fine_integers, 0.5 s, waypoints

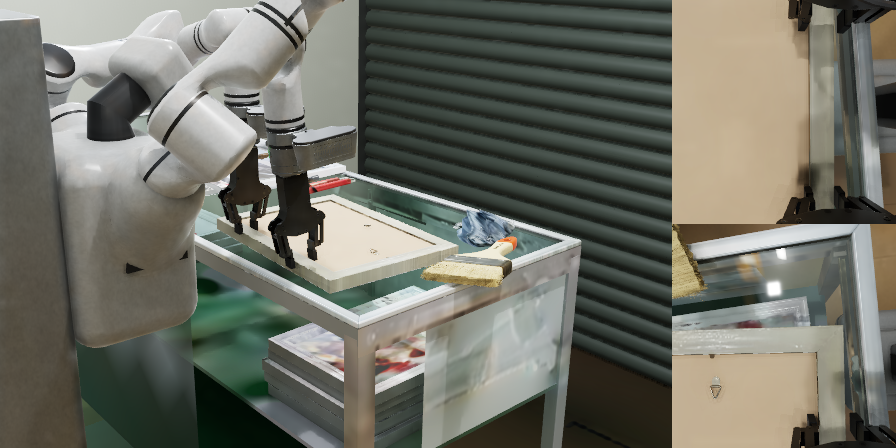R 247 -96 30, 10 -1 -99, -99 7 -11, 36. L 261 78 32, 0 0 -100, -100 7 0, 25. Camera -479 -1073 494, 60 73 -32, 77 -63 0
24706,-9562,3013,-20875,22507,-1223,3606,26135,7786,3178,21411,-22968,-11,2469

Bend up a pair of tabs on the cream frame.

24882,-9420,3364,-20618,22650,-1159,1558,26145,7757,3587,21423,-22965,8,1828
